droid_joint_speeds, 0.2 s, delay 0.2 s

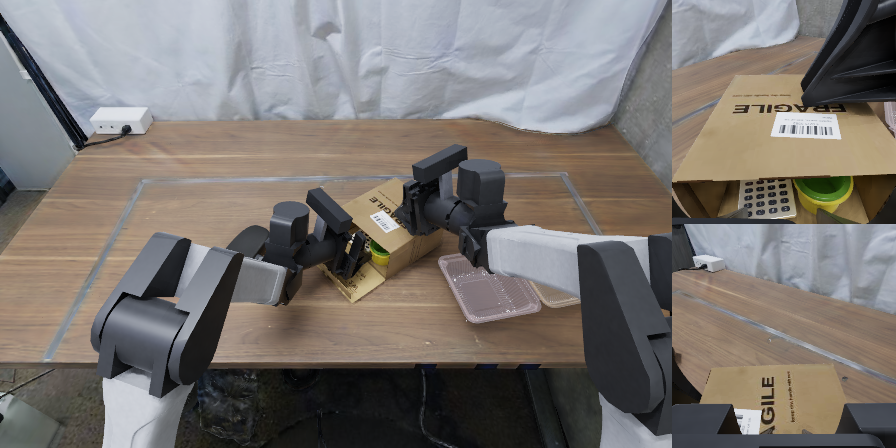R joints 8 118 75 22 -23 -10, 551 -106 96, 79 52 -33, 56 -83 2, 26. L joints -19 132 76 37 33 12, 523 -16 23, 58 -77 -27, -80 -60 -3, 60. Camera 9 21 638, 69 1 -73, 0 -100 -1

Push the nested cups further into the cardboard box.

[0.01, -0.01, -0.01, 0.01, 0.03, 0.01, 0.66, -0.03, 0.09, 0.18, -0.09, 0.00, -0.01, 0.18]
